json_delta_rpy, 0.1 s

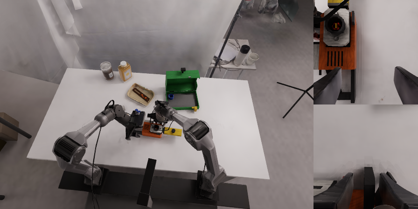R 336 -35 42, 15 -1 -99, -10 -99 0, 32. L 222 85 142, -5 -46 -89, -99 11 -1, 63. Camera -150 -30 1059, 51 2 -86, 6 -100 1

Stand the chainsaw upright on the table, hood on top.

{"right": {"position": {"x": -0.4, "y": 0.3, "z": 0.4}}}
